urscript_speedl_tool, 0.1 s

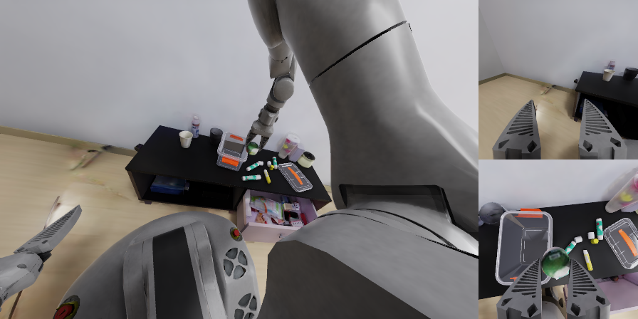R 204 415 586, 4 98 17, 99 -2 -12, 70. L -364 440 133, -42 39 82, 89 0 46, 119. Base. Head -31 47. Camera 873, 20 66 73, 96 -28 0

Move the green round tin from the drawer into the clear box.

speedl(in_tool([0.061, -0.054, -0.022, 0.04, 0.06, -0.01]), a=5) # right
rq_move(194) # right
speedl(in_tool([0.000, 0.000, 0.000, 0.00, 0.00, 0.00]), a=5) # left
rq_move(3) # left
set_base([0.000, 0.000, 0.00])
set_head([0.00, 0.00])
